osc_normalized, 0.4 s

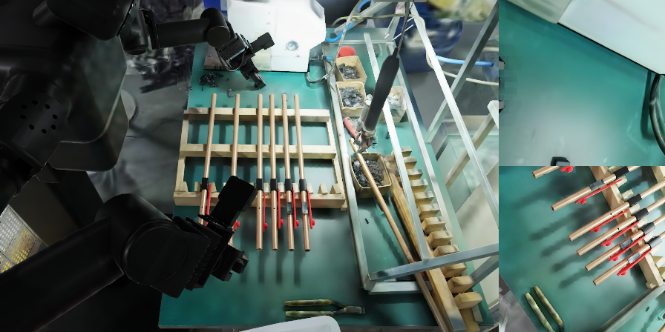R 330 -299 334, 21 37 -91, 87 -49 0, 29. L 354 551 18, 47 17 -86, 34 -94 0, 26. Camera 384 -610 1039, -4 60 -80, 100 6 0

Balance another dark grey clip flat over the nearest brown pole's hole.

[0.000, 0.000, 0.000, 0.000, 0.000, 0.000, 0.45, -0.002, -0.003, 0.017, 0.011, -0.002, -0.001, 0.84]
